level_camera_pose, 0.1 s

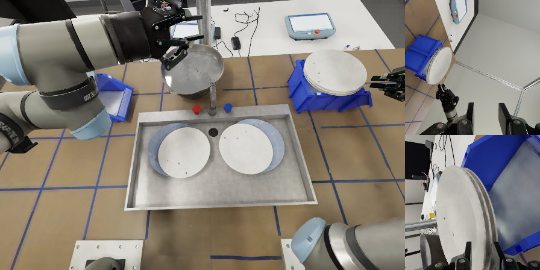R 612 497 422, -61 53 59, 39 85 -36, 27. L -25 216 345, 86 20 48, -1 -91 41, 31. Camera 687, -5 91 41, 100 6 0
R653624355439553559539585464027 L494554336586520548499409541031

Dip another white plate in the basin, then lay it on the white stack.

R655618354439553559540585464031
